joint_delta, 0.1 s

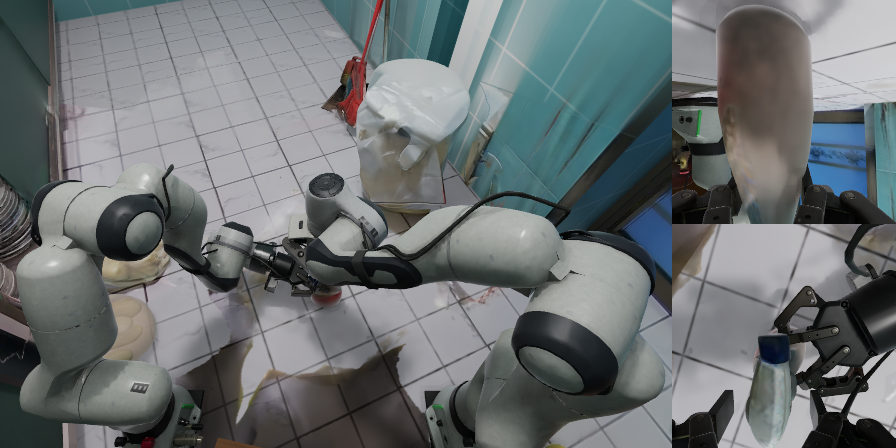R joints 64 -4 -17 -136 -3 131 -85, 330 -31 207, 0 0 -100, 72 69 0, 67. L joints -3 30 -21 -135 -90 112 -17, 331 -33 116, -25 -95 -20, 97 -26 1, 46. Camera -122 -31 1108, 55 -2 -83, 0 -100 2

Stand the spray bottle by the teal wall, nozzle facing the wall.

R499499500500500499499496 L500500500500500500500460
